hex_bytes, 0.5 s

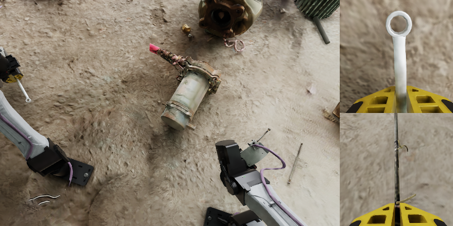R 332 695 143, 58 65 48, 64 -1 -76, 4. L -547 714 436, -1 100 3, 79 -1 61, 9. Camera 747, 8 91 40, 100 -9 0

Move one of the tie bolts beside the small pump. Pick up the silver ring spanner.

7A77FA588A6C8235DAFFF715A506B15F7A3F9C7FFF
